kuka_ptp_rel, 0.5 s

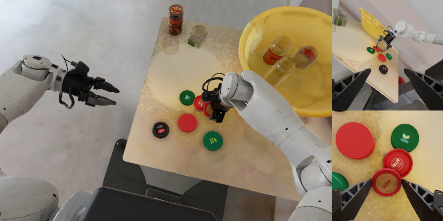R joints -36 -54 13 -78 -5 31 61, 436 -126 16, 3 18 -98, 100 8 5, 67. L joints 63 -27 -43 -68 -58 18 -83, 354 232 153, 0 -96 -29, -74 -20 64, 82. Camera 103 -9 860, 32 7 -94, 22 -98 0

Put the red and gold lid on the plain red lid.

R: PTP_REL {A1 2.14, A2 1.40, A3 0.01, A4 -4.01, A5 -0.16, A6 3.48, A7 3.31}
R: GRIP(54.9)
L: GRIP(82.4)
